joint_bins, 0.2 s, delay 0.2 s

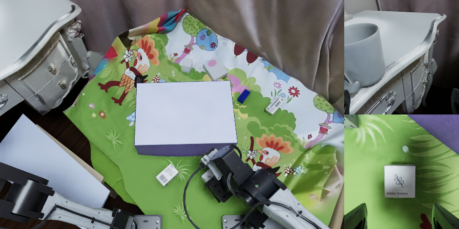R joints 39 46 30 -52 -1 -1, 134 -81 87, 26 24 -93, 65 -76 -1, 62. L joints 73 126 111 -29 74 48, 307 640 256, 98 -9 -20, -11 -99 -8, 98. Camera -33 51 928, 42 0 -91, -1 -100 -1

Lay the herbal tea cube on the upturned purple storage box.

129 128 128 128 128 129 163 128 131 133 127 127 125 255
